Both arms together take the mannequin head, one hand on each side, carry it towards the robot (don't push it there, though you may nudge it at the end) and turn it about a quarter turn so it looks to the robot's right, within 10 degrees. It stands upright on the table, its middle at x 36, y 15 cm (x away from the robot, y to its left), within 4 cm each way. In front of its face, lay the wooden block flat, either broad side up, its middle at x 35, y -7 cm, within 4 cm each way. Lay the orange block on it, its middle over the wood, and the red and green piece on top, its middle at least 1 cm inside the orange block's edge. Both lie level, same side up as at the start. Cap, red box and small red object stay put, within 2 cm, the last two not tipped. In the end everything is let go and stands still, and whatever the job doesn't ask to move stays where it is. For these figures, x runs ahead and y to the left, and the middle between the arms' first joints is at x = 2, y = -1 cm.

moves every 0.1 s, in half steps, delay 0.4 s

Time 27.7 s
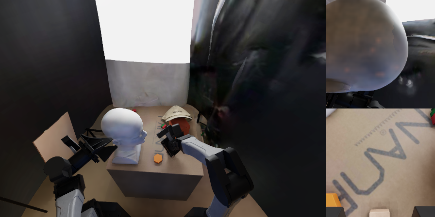C545 R515695353465586536574501568023 L450630332565491575500401488073

R499502504
R499502504
R497502503
R497502503
R497502503
R497502503
R497502503499500502540
R497500503499500502540
R497500503499500502540
R496500494496500501528
R499482485493500502508
R502464482493500502506
R512438470493500502500
R520410464
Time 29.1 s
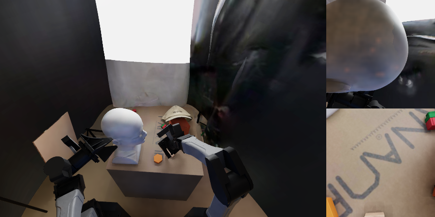C545 R515695355465585539573499568065 L450630332565491575500401488073

R511400453503512503500
R499402443510522507500
R486434439514534509500
R478468430512542508500
R471492438512548508500
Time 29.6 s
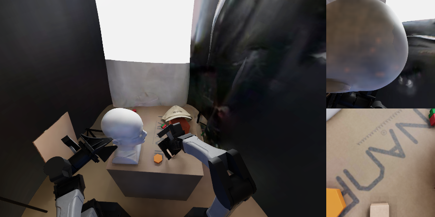C545 R516691352464586536573502569073 L450630332565491575500401488073

R468492454515552511500
R468484469523556514500
R466478474526558517500
R469476478528558517500
R475478479526554517500
